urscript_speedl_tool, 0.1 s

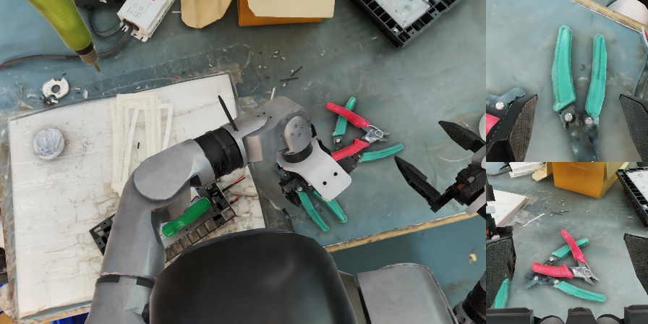R 252 519 135, -58 31 76, 80 5 59, 82. L 121 640 84, 37 82 -44, -77 0 -64, 65. Camera 663, 0 98 21, 100 0 0

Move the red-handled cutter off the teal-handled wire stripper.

speedl(in_tool([-0.017, 0.001, 0.025, 0.18, -0.29, -0.04]), a=5) # right
rq_move(0) # right
speedl(in_tool([0.004, 0.064, -0.072, 0.17, 0.09, -0.30]), a=5) # left
rq_move(53) # left
